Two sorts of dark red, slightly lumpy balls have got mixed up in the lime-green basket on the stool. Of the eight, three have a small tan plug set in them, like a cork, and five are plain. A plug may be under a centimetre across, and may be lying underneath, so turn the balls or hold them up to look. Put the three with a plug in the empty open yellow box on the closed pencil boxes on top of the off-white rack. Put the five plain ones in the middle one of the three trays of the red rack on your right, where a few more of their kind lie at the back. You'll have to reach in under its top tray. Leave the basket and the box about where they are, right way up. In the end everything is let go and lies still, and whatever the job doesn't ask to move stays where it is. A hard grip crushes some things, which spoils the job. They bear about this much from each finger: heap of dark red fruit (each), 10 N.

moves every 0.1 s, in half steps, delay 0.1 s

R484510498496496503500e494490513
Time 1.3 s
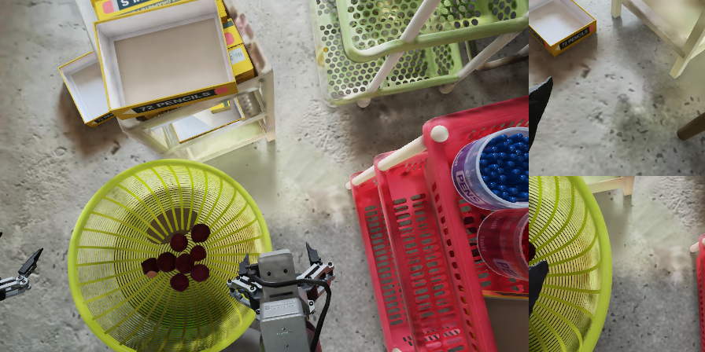C582 R500657246493585552598497519092e583580163 L371691245525558578596497471093e333645099

R443534494487488508500e479466548
R401564484477480511500e456442589
R375586474470476515500e434434615
R373590464470476515500e420440619
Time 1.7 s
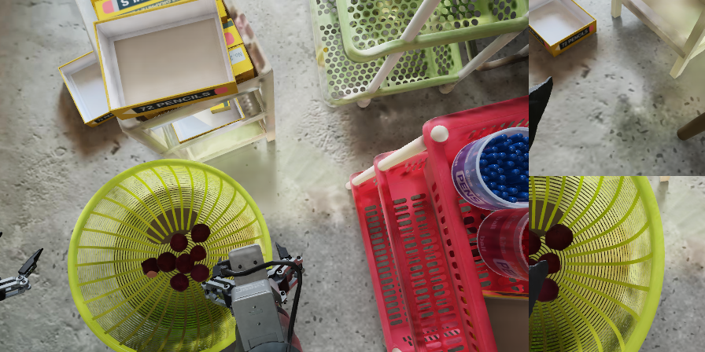C582 R480668243479590538595509531092e576573174 L371691245525558578596497471093e333645099

R396578467473480512500e422456602
R436552475483488507500e445474567
R479524493494496503500e476490528
R496508501
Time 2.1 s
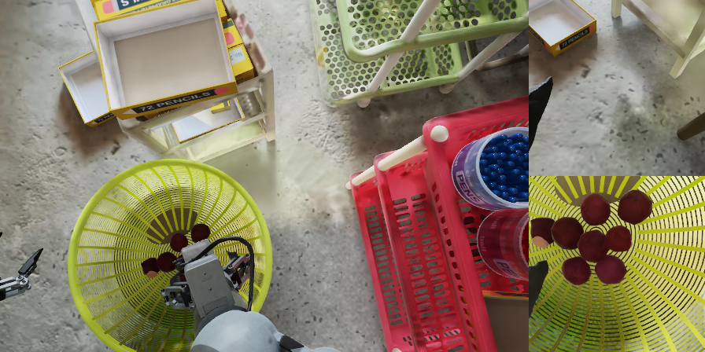C582 R465679237470592524590519539092e565566190 L371691245525558578596497471093e333645099

R502502502
hold
hold
hold
R500500502500502500460
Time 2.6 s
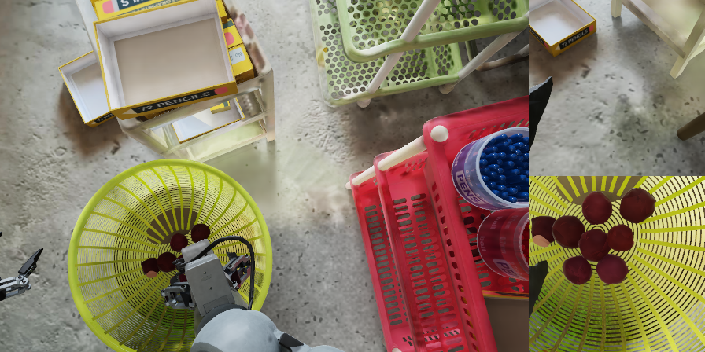C582 R465679237470592524590519539092e565566190 L371691245525558578596497471093e333645099

R500498502500502500460
R500500500500500498467
R500500500500500498485
R500500500500500500495
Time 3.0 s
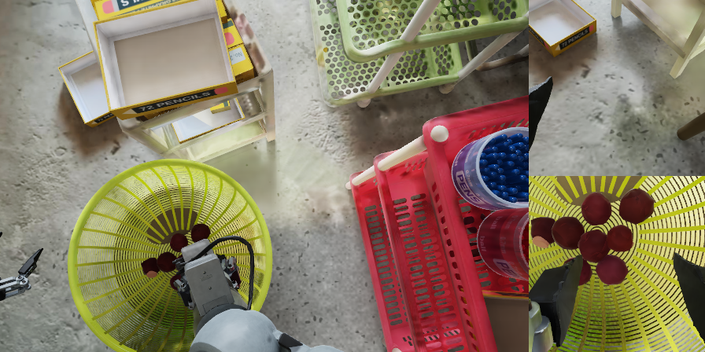C582 R465679237470592524590519538052e565566190 L371691245525558578596497471093e333645099

hold
hold
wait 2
R496502501500496498500e495498507
R483508507503484495500e479494521
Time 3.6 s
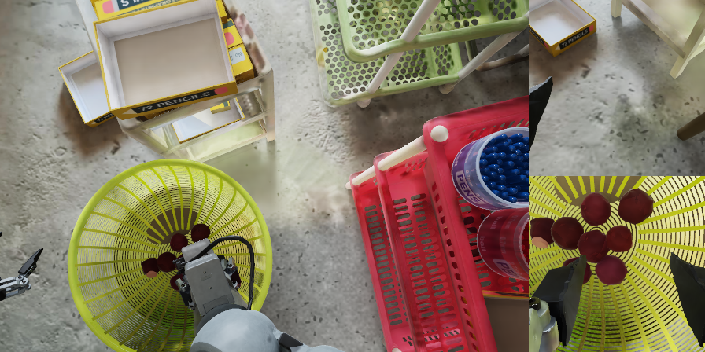C582 R465679238470592524590519539051e563565192 L371691245525558578596497471093e333645099

R468520515509470493500e460490542
R453532513512458488500e440490559
R442546504514446484500e422494572
R428554494512438482500e406498578
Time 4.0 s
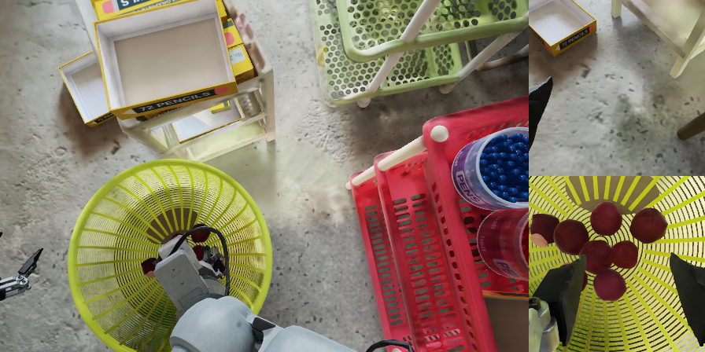C582 R456684240470592524575507566051e552564201 L371691245525558578596497471093e333645099

R423562483509434480500e394506578
R424566475509432480500e389512573
R430566466507434481500e392518562
R440562462505440481500e398522551
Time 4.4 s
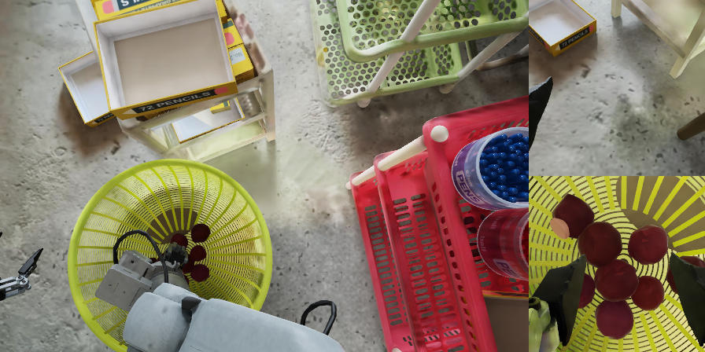C582 R440696235473595517535493593051e532565214 L371691245525558578596497471093e333645099

R448554463504448483500e411522539
R461542469502462488500e429520528
R477526481503478493500e458514516
R491512493502492498500e485506506
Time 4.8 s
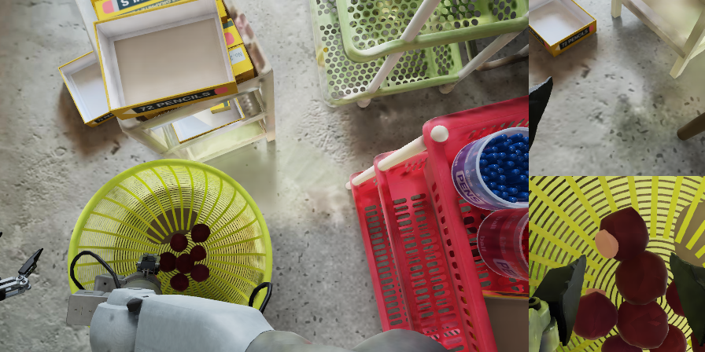C582 R432705229478597513506488599051e518568221 L371691245525558578596497471093e333645099

R498504498
hold
hold
hold
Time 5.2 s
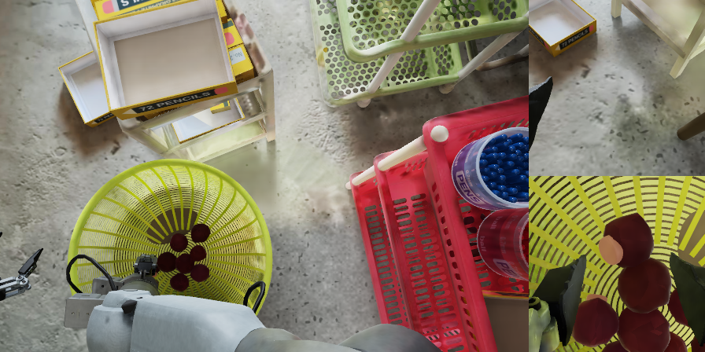C582 R432705229478597513506488599051e515571222 L371691245525558578596497471093e333645099

R496526503e489518510
R489570510e471552522
R490584512e465560525
R497550507e480536513
R499512506
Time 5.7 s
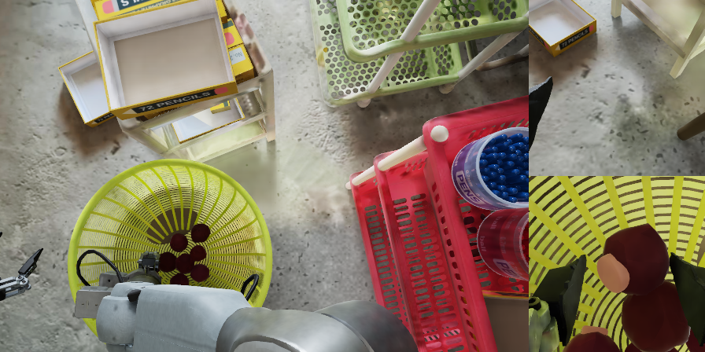C582 R430717230478597512506489599051e512577225 L371691245525558578596497471093e333645099

R499500506
hold
hold
hold
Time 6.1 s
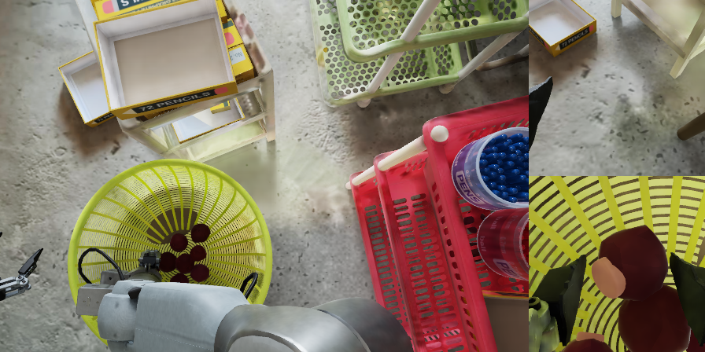C582 R429717230478597512506488599051e511577225 L371691245525558578596497471093e333645099

hold
R500500500500500500495
R502500500500500500495
R502500500500500500492
R500500500500500500492
R500498500500500500492
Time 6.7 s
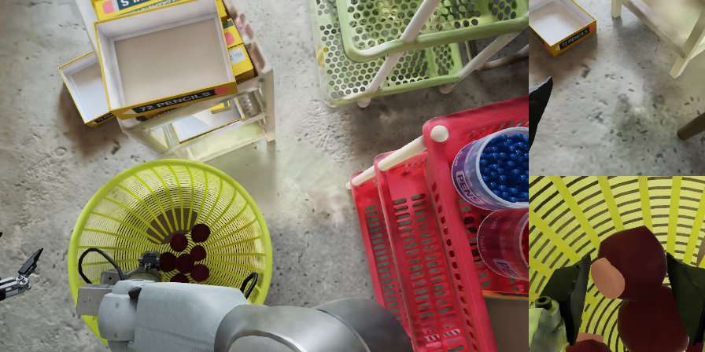C582 R429717230478597513506488599042e511577225 L371691245525558578596497471093e333645099

R500498500500500500492
R500498500500500500494
hold
hold
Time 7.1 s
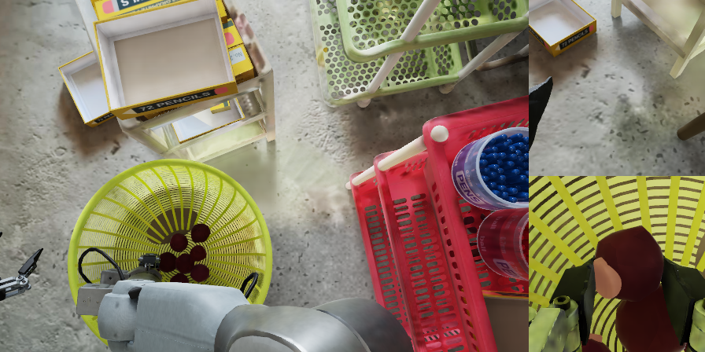C582 R430717231478597513506488599035e511577225 L371691245525558578596497471093e333645099

hold
hold
R500500500500500500506
R500500500500500500506
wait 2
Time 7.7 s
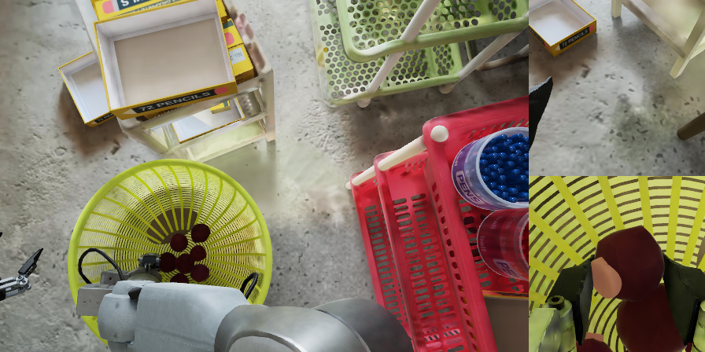C582 R430717230478597513506488599040e511577225 L371691245525558578596497471093e333645099

hold
hold
R500498500500500500495
R500498500500500500495
R500498500500500500492
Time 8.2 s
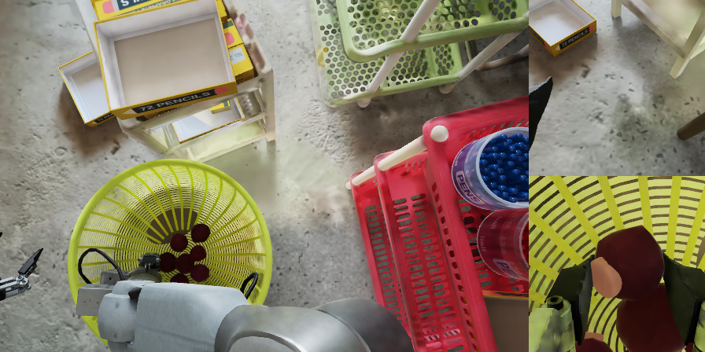C582 R430717230478597513506488599037e512577225 L371691245525558578596497471093e333645099

R500500500500500500494
hold
hold
hold
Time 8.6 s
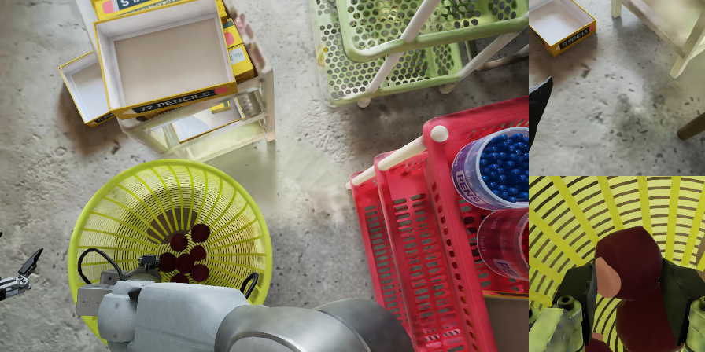C582 R430717230478597513506488599033e513576224 L371691245525558578596497471093e333645099

R497484521502506502500e510492497
R493436578511522508500e534474487
R490368653523542519500e567450472
R499298702530556528500e594434454
R517244716533564536500e608428436
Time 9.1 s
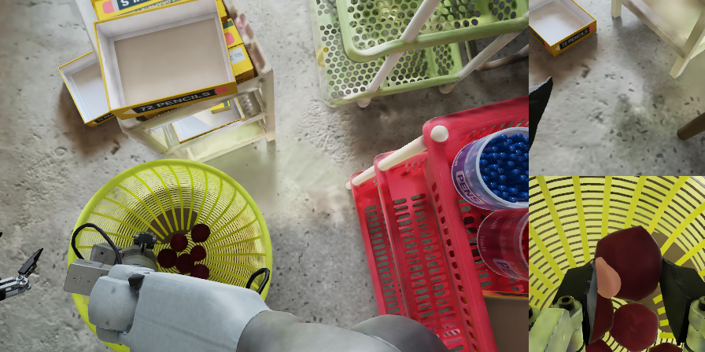C582 R429694255473592530533480592033e522570220 L371691245525558578596497471093e333645099

R515330633522538523500e566456456
R531316613522536523500e565462450
R557268611521548531500e585460433
R540308595522534525500e563468446
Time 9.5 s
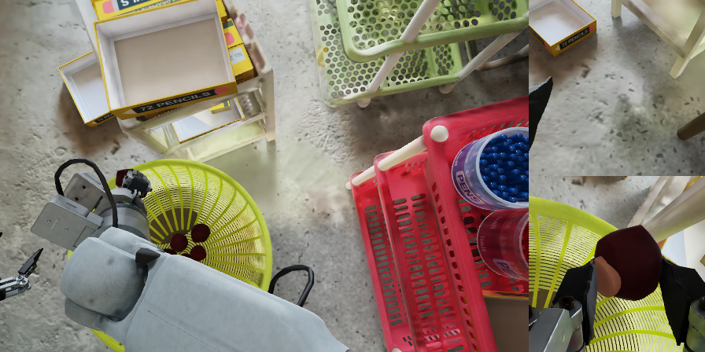C582 R437650283470579553566477571033e538561210 L371691245525558578596497471093e333645099

R541338559515526522500e552478452
R552344541512528525500e553484450
R545346542515522522500e546486453
R516438514505508509500e517494481
